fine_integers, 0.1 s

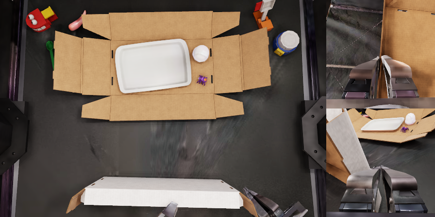R -140 -196 92, 76 57 -29, 53 -82 -22, 0. L -149 -15 180, 81 -58 -3, -9 -7 -99, 2. Camera -10 5 717, 12 0 -99, 0 -100 0
-14011,-19628,9160,-21421,-4498,-14650,0,-14948,-1467,17989,-9678,16561,-17007,248

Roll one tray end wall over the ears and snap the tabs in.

-15996,-18716,8987,-20940,-4928,-14428,0,-14197,-792,15677,-9662,16858,-16353,0
